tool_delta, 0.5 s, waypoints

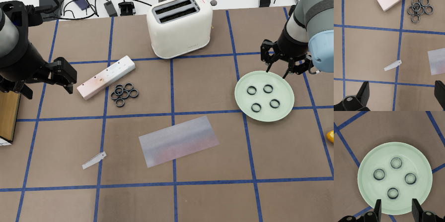R 280 640 418, 0 100 0, 87 1 -49, 45. L -283 482 277, 0 100 4, 99 0 11, 87. Camera 813, -5 90 42, 100 6 0

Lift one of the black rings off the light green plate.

R543509609499500530499
